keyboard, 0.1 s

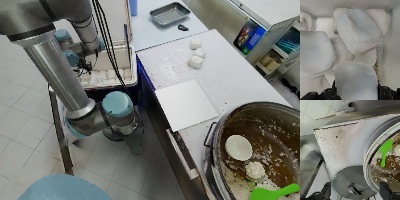R 397 325 -284, 47 88 10, -24 2 97, 88. L -453 807 654, 1 100 0, -99 1 -11, 59. Camera 1009, 0 88 48, 100 0 0

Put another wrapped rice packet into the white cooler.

L> f2 x40
